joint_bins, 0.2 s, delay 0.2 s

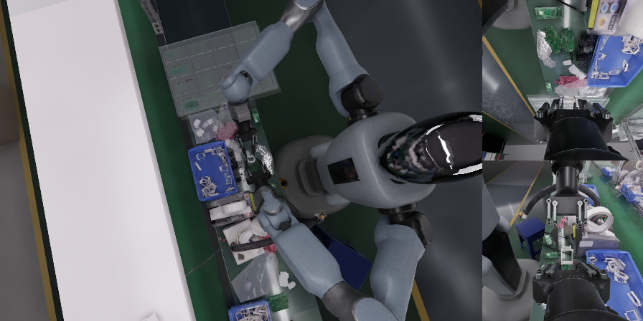R joints -134 -9 96 113 51 -14 -59, 355 -160 203, 0 71 -71, 100 0 0, 26. L joints 110 69 -73 -115 77 -4 -16, 355 -136 218, 0 -71 -70, 100 0 0, 41. Camera 436 -23 1200, -4 -13 -99, -96 27 0

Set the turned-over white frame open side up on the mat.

128 128 128 128 128 128 128 52 123 124 129 126 129 127 124 111
